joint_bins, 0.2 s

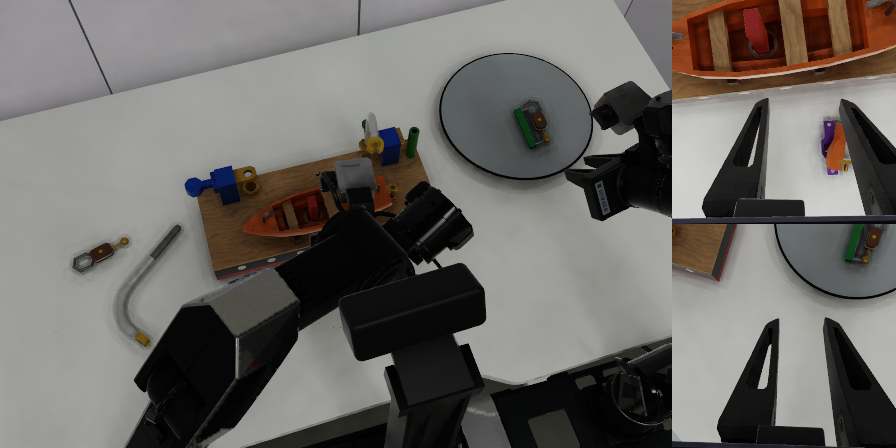R joints 8 67 -58 37 5 -5, 231 -296 184, 67 17 -72, 25 -97 0, 28. L joints -67 126 -109 54 36 -53, 266 -22 97, 64 -2 -77, -10 -99 -6, 46. Camera -105 101 902, 43 -13 -89, -28 -96 0

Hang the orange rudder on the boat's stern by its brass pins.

128 128 128 128 128 128 76 120 137 111 148 122 127 123
